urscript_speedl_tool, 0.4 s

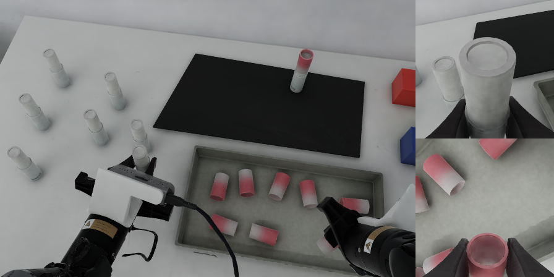R 191 589 155, -9 92 38, 67 34 -66, 24. L -103 586 267, 26 34 90, 95 9 -31, 23. Camera 681, 0 88 47, 100 0 0

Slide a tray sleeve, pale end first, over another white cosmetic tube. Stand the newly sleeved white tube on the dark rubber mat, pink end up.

speedl(in_tool([-0.025, -0.093, -0.032, 0.45, 0.45, -1.50]), a=5) # right
rq_move(216) # right
speedl(in_tool([0.031, 0.057, 0.051, -0.52, 0.19, 0.31]), a=5) # left
rq_move(224) # left
